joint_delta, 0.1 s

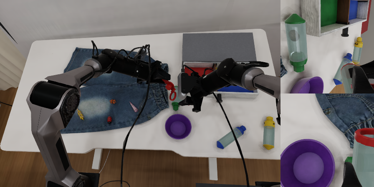R joints 24 112 -64 52 43 -104, 312 -36 133, -1 58 -81, 100 -1 -2, 35. L joints -16 120 -76 -69 56 29, 377 27 170, -1 -81 -58, 2 -58 81, 25. Camera 1 1 856, 41 15 -90, 5 -99 -14

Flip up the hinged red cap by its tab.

R499499503501498496465 L501498501501502500510
